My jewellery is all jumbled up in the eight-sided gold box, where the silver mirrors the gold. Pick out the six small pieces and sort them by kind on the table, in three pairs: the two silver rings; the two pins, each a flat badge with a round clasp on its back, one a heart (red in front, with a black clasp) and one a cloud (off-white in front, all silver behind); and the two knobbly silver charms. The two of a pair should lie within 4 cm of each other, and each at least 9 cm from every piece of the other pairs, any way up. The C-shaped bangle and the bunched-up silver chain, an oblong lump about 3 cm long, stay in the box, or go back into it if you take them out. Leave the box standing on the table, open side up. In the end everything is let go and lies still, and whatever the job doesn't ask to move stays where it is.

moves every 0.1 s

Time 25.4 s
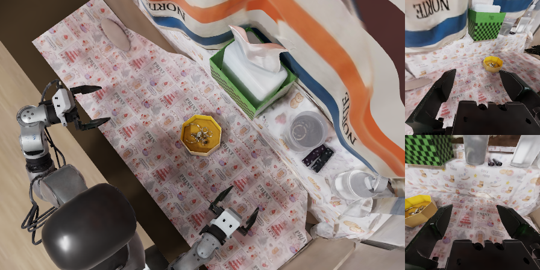C579 R528739250563527573576499435082e467733186 L436720308591525532534497406082e397730255

L506502499501502503500
L511505498502505506500
L515506497503506509500
L512506498503505508500e488490502
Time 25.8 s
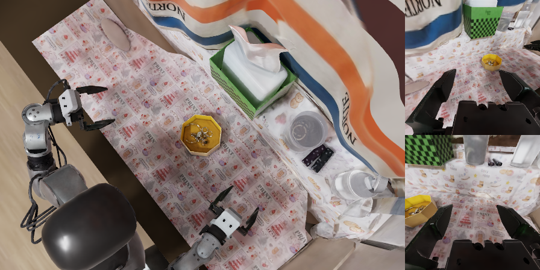C579 R528739250563527573576499435082e467733186 L440722307591530528529500404082e396729257

L513506498503505508493e486488502
L515505496502507508493
L517505497503507508495
L515506496503506508500
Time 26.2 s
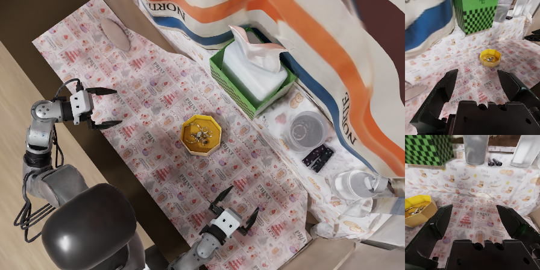C579 R528739250563527573576499435082e467733186 L445723306590538522521506402075e393726259

L514508497503506509500
L514507498503506509500
L514507498503506510500
L514507498503505509500
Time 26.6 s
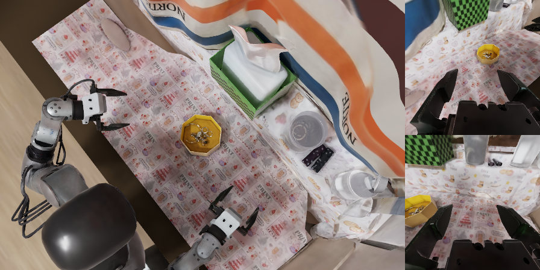C579 R528739250563527573576499435082e467733186 L450726305587547516512510401075e392724264

L514507498503505509492
L514507499503505509492e497489517
L514507499503506509500e497488519
L514507497502506508500
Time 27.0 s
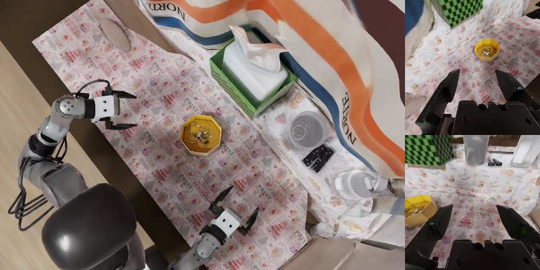C579 R528739250563527573576499435082e467733186 L455728304582556511503515401068e392720270

L514507497502505508500
L514507498503505509500
L514507498503506509500
L512507499503505509500
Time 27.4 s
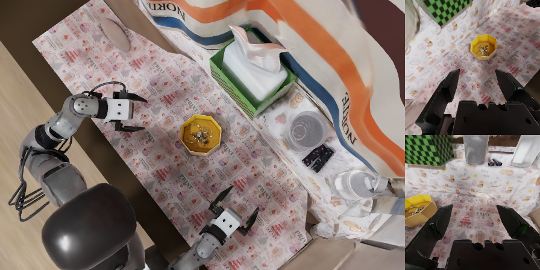C579 R528739250563527573576499435082e467733186 L461730302577564506493517402068e394717277

L512507499503505508492
L513507500503505509492
L514507500503505509495
L513508500502505509500
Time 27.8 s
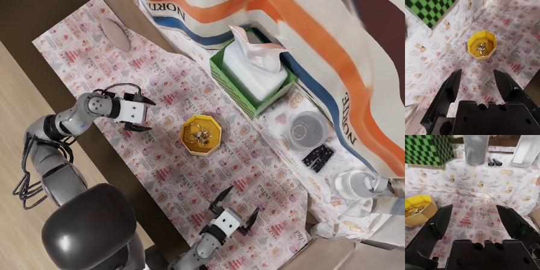C579 R528739250563527573576499435082e467733186 L466732301570571502483520403060e398714285

L512509499502505509500
L512508500502505509500
L513507500503505509500
L512507500503504509500
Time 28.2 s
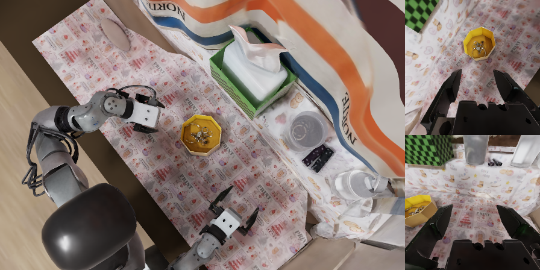C579 R528739250563527573576499435082e467733186 L471735300563578499474520406060e404710291

L512508500503505509492
L512508500503505509492e519484514
L513508501503505509495e521485514
L512508500503505509500
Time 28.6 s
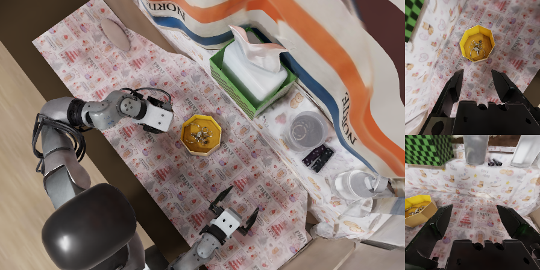C579 R528739250563527573576499435082e467733186 L476737299554584496464520409052e412705297

L512509500503504509500
L512508502503504509500
L513507502504505509500
L512506503504505509500
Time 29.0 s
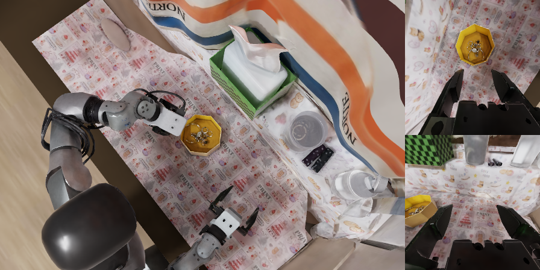C579 R528739250563527573576499435082e467733186 L480739298546589495456518412052e419703299

L513506503504505509492
L513506504504505509492
L515505504505505508500
L515503504505505507500
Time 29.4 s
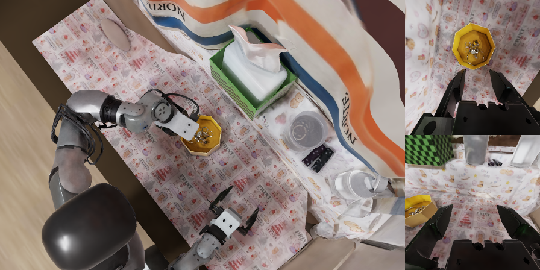C579 R528739250563527573576499435082e467733186 L485743297533594494446514417045e430701300

L514504504505505507500
L514505504505505507500
L515505504505505507500
L514503505505505506500
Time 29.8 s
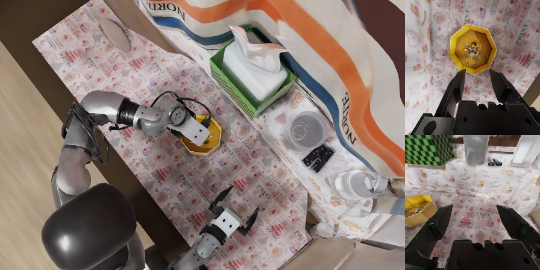C579 R528739250563527573576499435082e467733186 L488746296524597494439510421045e437699300

L512502506505505505495
L511502506505504505495
L511501505504504504500
L511500506504504503500
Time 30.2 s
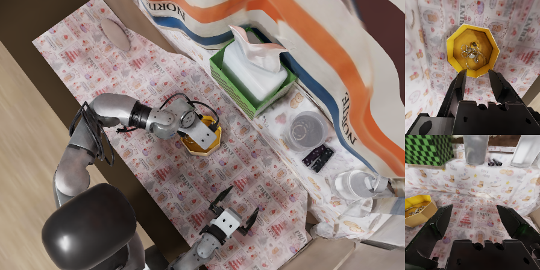C579 R528739250563527573576499435082e467733186 L491750296513599496433506426041e444699298

L510499506504503502500
L511498505504503501500
L510496505504502500500
L509495505503502500500
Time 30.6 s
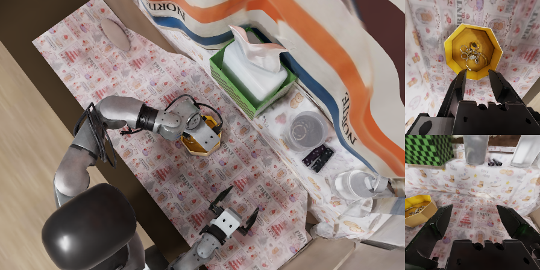C579 R528739250563527573576499435082e467733186 L492752296509600497431504428041e447699297

L509495505503502500500
L509496505503503500500
L509496505504503499500
L509496505504502499500
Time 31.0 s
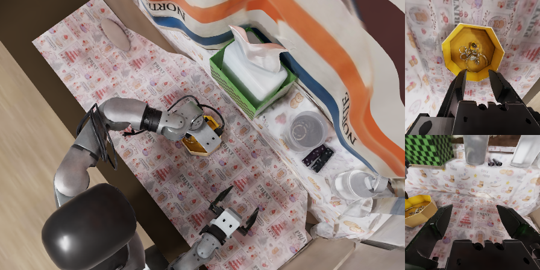C579 R528739250563527573576499435082e467733186 L492754296505600497428502430041e449699296

L509496505503502499500
L509496505503502500500
L509495505503502500500
L510495505504502500500
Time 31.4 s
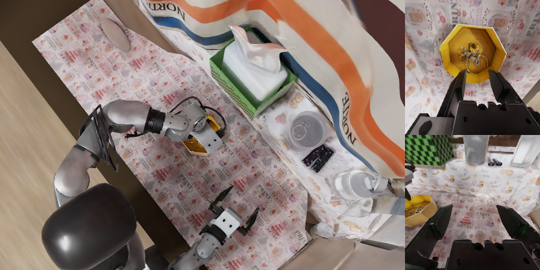C579 R528739250563527573576499435082e467733186 L493755296501600498426500432041e451700294

L509496505504503500500
L509496505504503500500
L509494505503502499500
L508492505503501498500
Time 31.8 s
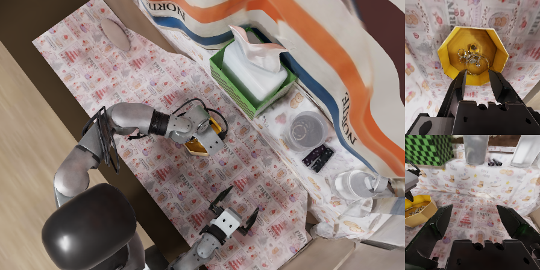C579 R528739250563527573576499435082e467733186 L493757295498600499425498434041e453700293

L508491505502500497500
L508491504502500497500
L508491505502500497500
L508491504502500497500
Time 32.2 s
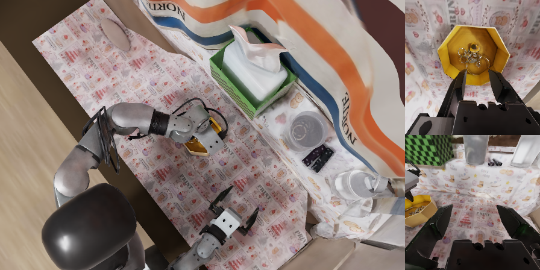C579 R528739250563527573576499435082e467733186 L493757296498600499425498434041e453700293

L508491504502500497500
L508490503502500497500
L508490503502500497500
L508491504502500497500
L508491504502500497500
L508491504502501497500
L508490503502501497500
L508490503502500497500
L508491504503500497500
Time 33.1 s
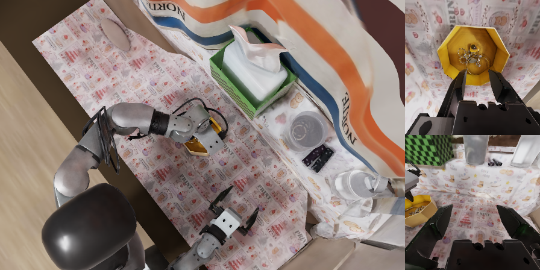C579 R528739250563527573576499435082e467733186 L493757296498600499425498434041e453700293

L508491504503500497500
L508490504503500496500
L508490504503500496500
L508491504502501497500
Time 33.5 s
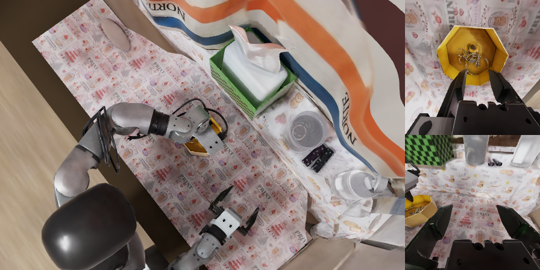C579 R528739250563527573576499435082e467733186 L493757295498600499424498434041e453700293

L509491505502500497500
L508491505502500497500
L508491504503500496500
L508490504502500496500
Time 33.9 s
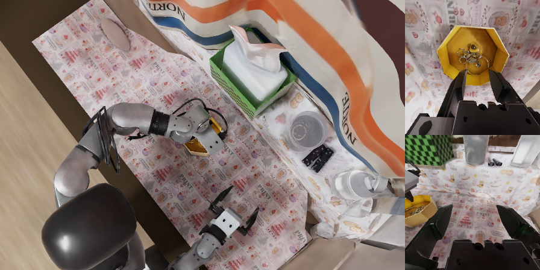C579 R528739250563527573576499435082e467733186 L493757295498600499424498435041e453700293

L508490504502500497500
L508491505502500497500
L508491505502500497500
L509491504502500496500
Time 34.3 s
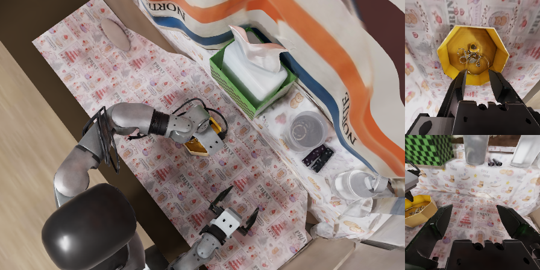C579 R528739250563527573576499435082e467733186 L493757296498600499424498435041e453700293

L508491504502500496500
L511493501502500497476
L513496498502500497476
L514497497502500497488
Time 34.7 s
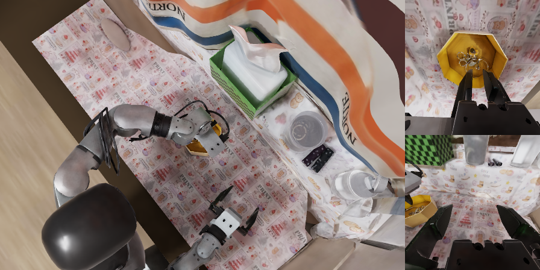C579 R528739250563527573576499435082e467733186 L494758294498600498424497435018e454701292

L513497499503500497500
L512497499503500497500
L512497500503500497500
L511497501503500497500
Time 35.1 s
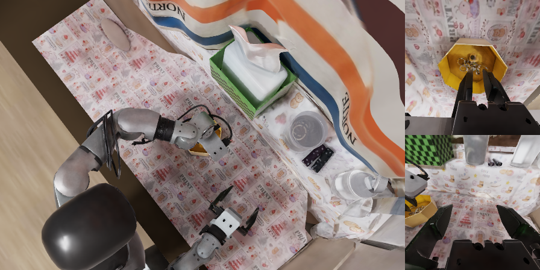C579 R528739250563527573576499435082e467733186 L496759292498600499424498435018e456702290

L511497501503500497500
L510496501502500497500
L510496501502500497500
L510496501502500497500
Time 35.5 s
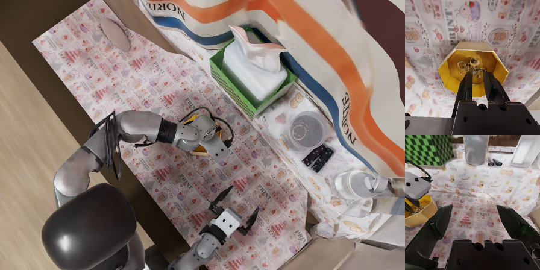C579 R528739250563527573576499435082e467733186 L497761291498600499424498435018e457703289

L510496501502500497500
L510495501502500497500
L510495502503500497500
L509496503503500497500
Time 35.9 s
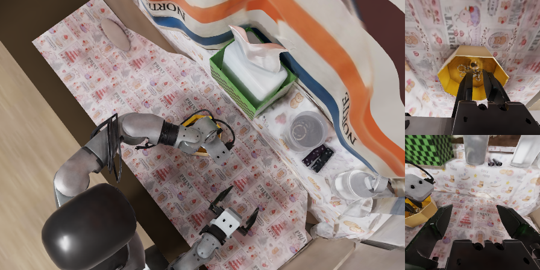C579 R528739250563527573576499435082e467733186 L498762289498600499424498435018e458703288

L508497503502500497500
L508498503502500497500
L509498503502500497500
L509498503502500497500
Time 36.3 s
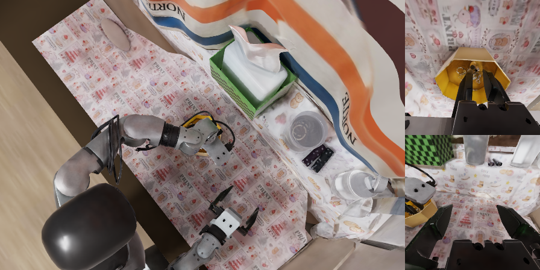C579 R528739250563527573576499435082e467733186 L499764289498600499424498435018e459704287

L509496504502500497500
L508495503502501497500
L508495502502501497500
L508495502502501497500
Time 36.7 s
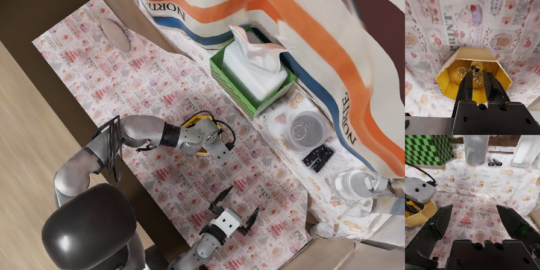C579 R528739250563527573576499435082e467733186 L499764290498600499424498435018e459705287

L507495502502501497500
L507495501502501497500
L507495501502501498500
L506495501
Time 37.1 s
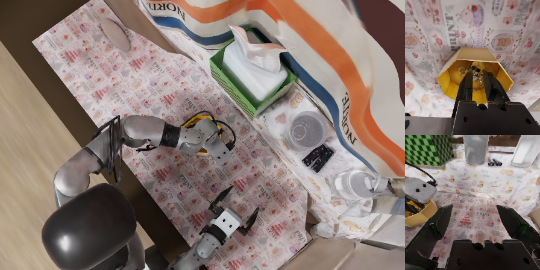C579 R528739250563527573576499435082e467733186 L499764290499600500424499435018e459705287

L506495502
L506494502
L506494502
L506494501
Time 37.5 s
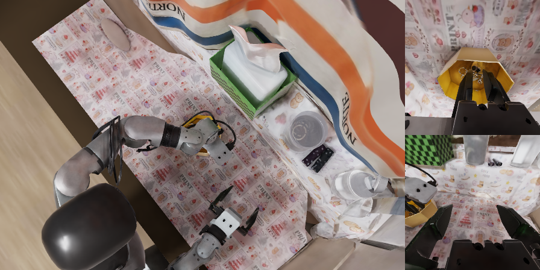C579 R528739250563527573576499435082e467733186 L499764290499600500424499435018e459705286

L506494501
L507493502
L508492502
L507492502
L507493502501501497500
L507493503501501497500
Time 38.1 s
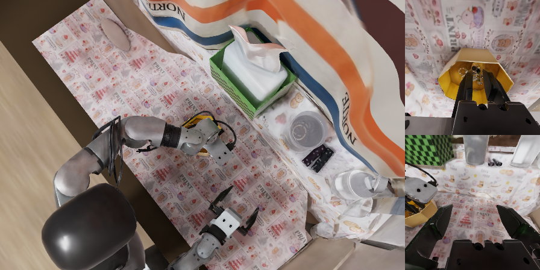C579 R528739250563527573576499435082e467733186 L500764290499600500424499435018e459705286

L507493503
L507493503
L506493503
L506493503
L506493503
L507493503
L506493503
L506493503
L507493502
L506493503
L506493503
L507493503
L507493503
L506493503
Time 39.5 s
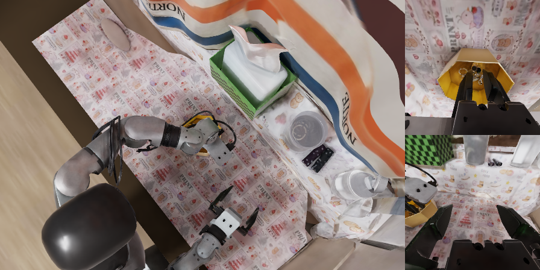C579 R528739250563527573576499435082e467733186 L500764290499600500424499435018e459705286

L507493502
L506493503
L506493503
L507493502
L507493503
L506493503
L507493502
L507493502
L506493503
L506493503
L509492503
L512491504
L511491504
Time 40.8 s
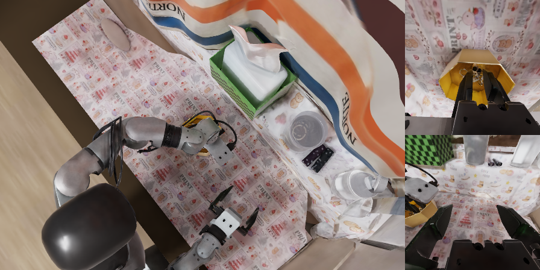C579 R528739250563527573576499435082e467733186 L500764290499600499424499435018e460705286

L509492504502500498500
L508494504502500497500
L508496504502500497500
L508498504502501497500
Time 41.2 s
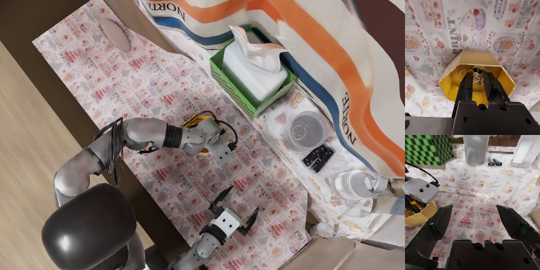C579 R528739250563527573576499435082e467733186 L501765290499600499424499435018e460705285

L507499504502500498500
L507498503
L507495505502500497500
L507493505503500497495
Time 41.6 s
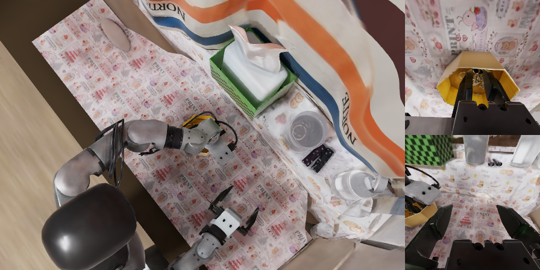C579 R528739250563527573576499435082e467733186 L501767290498600499424498435017e461706284

L507492504502500497495
L507492503502500497493
L508492503502501497495
L508492504502501497495
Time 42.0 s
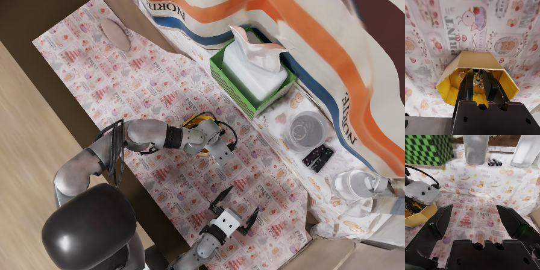C579 R528739250563527573576499435082e467733186 L500767289499600499424498435016e460705285

L507481505502500498506
L507469505502500498500
L498460515502500498500
L488459524502501497500
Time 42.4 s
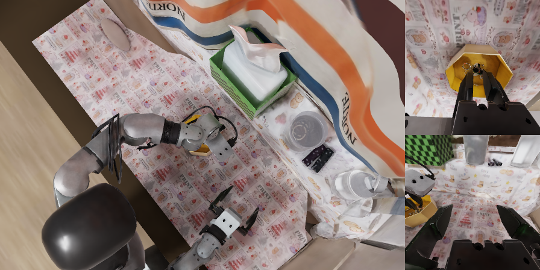C579 R528739250563527573576499435082e467733186 L499759293499600500425499434016e459702288

L491473518502501497500
L502486503501503497500
L508492498501502497500
L507492501
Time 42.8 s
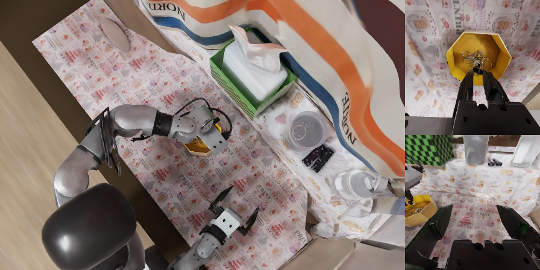C579 R528739250563527573576499435082e467733186 L496756296499600500424499435016e455700292

L507492502
L507492503
L507492503
L507492503
L507492502
L507492502
L506493502
L506493503
L506493503
L506493503
L506493502
L506492502
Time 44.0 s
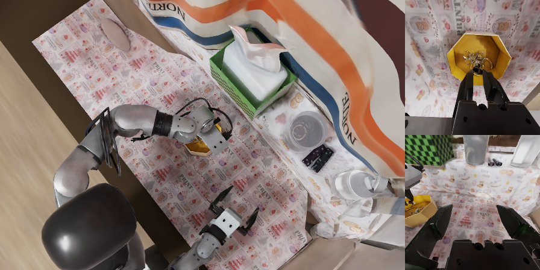C579 R528739250563527573576499435082e467733186 L497755296500600500424500435016e455699292

L505494502
L504495502
L504495502
L504495502
L504495502
L504495502
L504495502
L504495502
L504495502
L503497501
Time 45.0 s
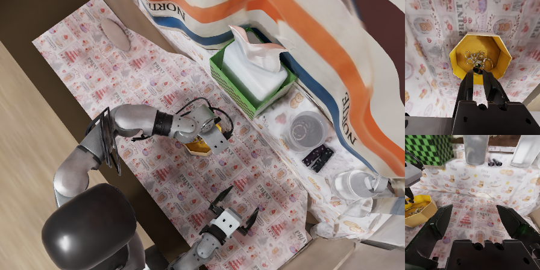C579 R528739250563527573576499435082e467733186 L497754296500600501424501435016e455699292

L502497501
L502497501
L499495506
L495493511
L493491513501499499500
L494491511
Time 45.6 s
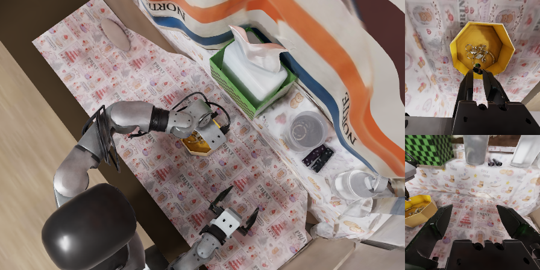C579 R528739250563527573576499435082e467733186 L495753300500600501425501434016e452698294

L495492509501500498500
L495494510
L494495511501500498500
L492497513501499498500
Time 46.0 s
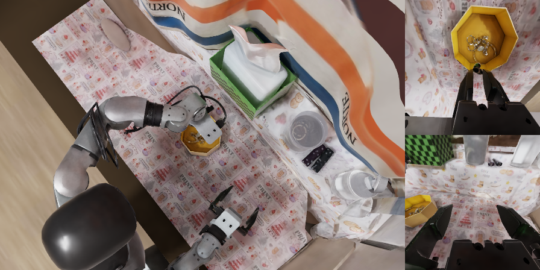C579 R528739250563527573576499435082e467733186 L492751304502600502425503433016e449697296

L492497513
L493497512501499498500e491493505
L493499513e492493505
L491501512
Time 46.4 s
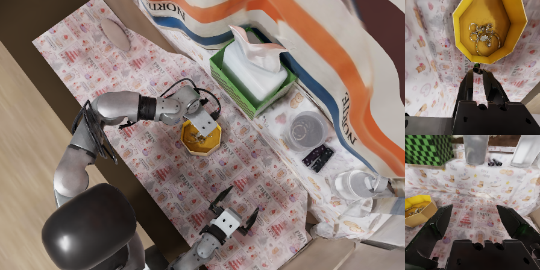C579 R528739250563527573576499435082e467733186 L489751308503600504426505433016e445695298

L491503512501500499500
L491502513
L492503512501499499500
L494506510
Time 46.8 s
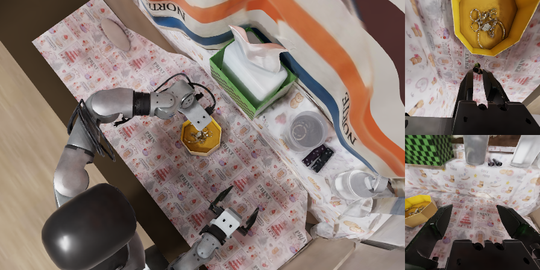C579 R528739250563527573576499435082e467733186 L486752313504600505427506432016e442695299

L494509510501498499500
L493510511
L494510511
L495509510501498498500
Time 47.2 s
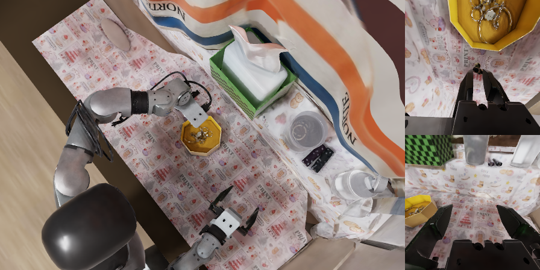C579 R528739250563527573576499435082e467733186 L483756316504600506428507431016e441697299

L495509510501498498500
L495510510
L495511510501499498500
L495512510501498498500
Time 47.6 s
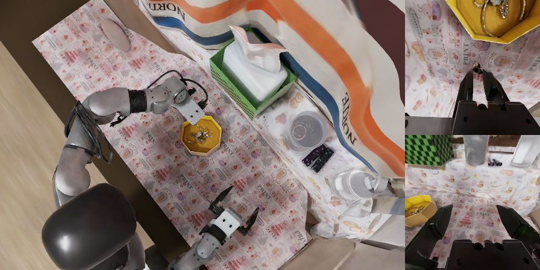C579 R528739250563527573576499435082e467733186 L481760319505600507428508431016e440699299

L496510508
L498511507
L500514504
L500514503
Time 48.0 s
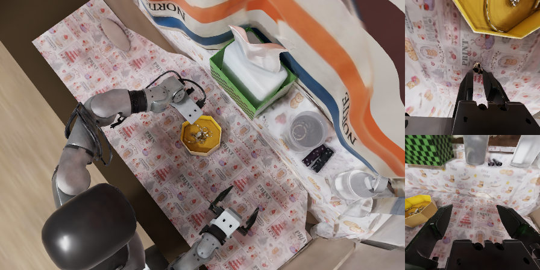C579 R528739250563527573576499435082e467733186 L480765320506600507429509430016e440701299

L499511503
L500508502
L500505502
L500502502
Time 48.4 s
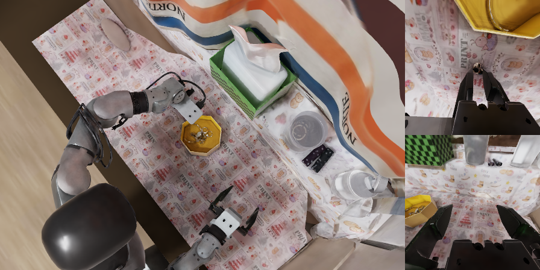C579 R528739250563527573576499435082e467733186 L480767321506600507429509430016e440703298

L500500501500499499514
L500500500500499499509
hold
hold
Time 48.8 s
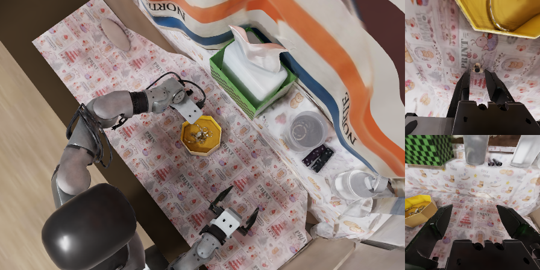C579 R528739250563527573576499435082e467733186 L480767321506600507429510430026e440703298

hold
hold
L499490501
L500480500
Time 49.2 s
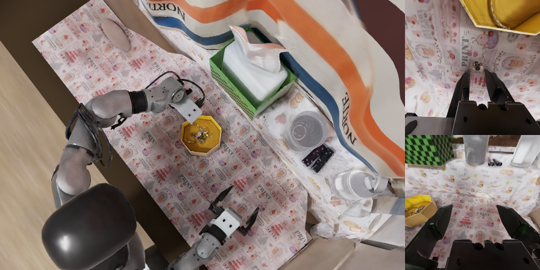C579 R528739250563527573576499435082e467733186 L479766321507599508430510429026e439702299

L501467499
L502460498
L501474497
L501491497
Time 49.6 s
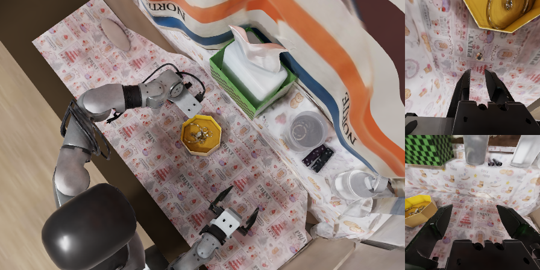C579 R528739250563527573576499435082e467733186 L480755322507599508430511429026e437696300

L501500497
hold
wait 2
L504497495500500500495
L509495492499500499495
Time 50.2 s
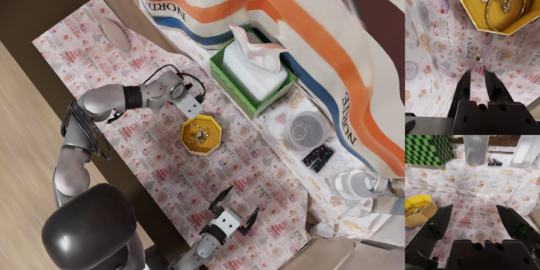C579 R528739250563527573576499435082e467733186 L480755321507599508430510429023e438696300

L512493490499500499492
L513492490500499499492
L510493492500499499492
L510495491500499499495
